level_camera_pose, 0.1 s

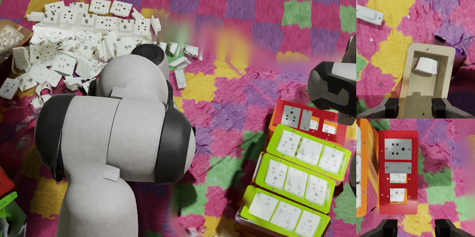R 412 1150 590, 4 100 0, 25 -1 97, 39. L -66 1213 571, -1 100 -1, 49 0 -87, 35. Camera 1318, 0 91 42, 100 0 0
R603788397504600500525499597039 L483803393499600499549500413035

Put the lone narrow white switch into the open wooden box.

R601788395500600500526500597040 L471804395500600500580500440038
